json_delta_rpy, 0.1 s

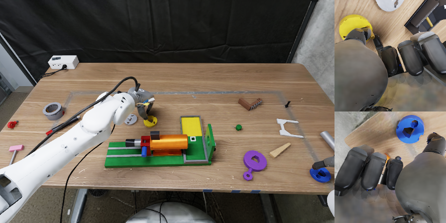R 353 -495 59, 0 0 -100, -35 94 0, 70, tips -67 -126 229, -64 -210 228, -27 -140 130, -8 -146 122, 9 -152 116. L 589 113 31, 4 16 -99, 100 -4 4, 6, tips -53 163 214, -55 179 214, -28 152 127, -8 158 118, 9 162 111. Camera 64 4 642, 67 3 -74, 2 -100 -2

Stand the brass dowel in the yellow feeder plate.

{"right": {"grip": 0.76}, "left": {"position": {"x": 0.6, "y": -0.3, "z": -1.1}, "grip": 0.00}}
